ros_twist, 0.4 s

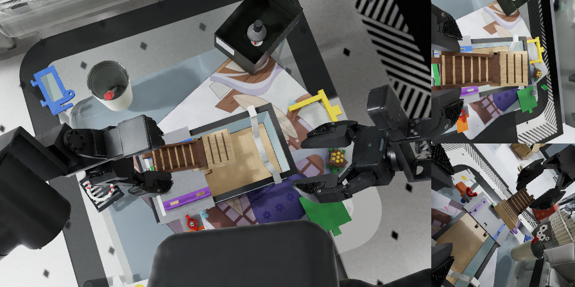R 236 -165 274, 27 78 -56, 73 -55 -41, 74. L 319 44 266, -6 -55 -83, -99 13 -1, 48. Camera 130 16 1174, 20 -7 -98, -33 -94 0

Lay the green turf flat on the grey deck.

right_twist: {linear: {x: -0.017, y: -0.020, z: -0.008}, angular: {x: 0.09, y: 0.08, z: -0.12}}
right_gripper: {position: 0.074}
left_twist: {linear: {x: 0.000, y: 0.000, z: 0.000}, angular: {x: 0.00, y: 0.00, z: 0.00}}
left_gripper: {position: 0.003}
